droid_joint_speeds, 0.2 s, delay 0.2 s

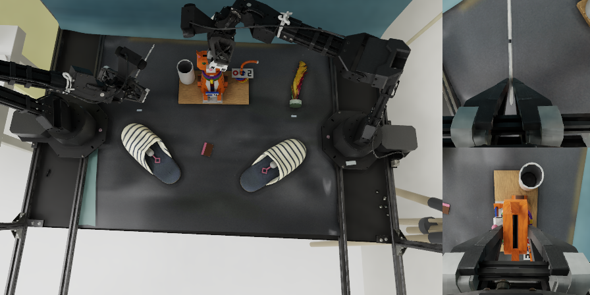R joints -24 18 -16 9 70 -28, 182 18 205, -1 35 -94, 100 3 0, 32. L joints 13 -17 63 51 46 -86, 159 286 68, 58 -2 -81, -40 -88 -26, 3. Camera -269 -23 943, 23 0 -97, 4 -100 1

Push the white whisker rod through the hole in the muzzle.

[0.00, 0.00, 0.00, 0.00, 0.00, 0.00, 0.71, -0.26, -0.06, -0.06, 0.20, 0.22, 0.42, 1.00]
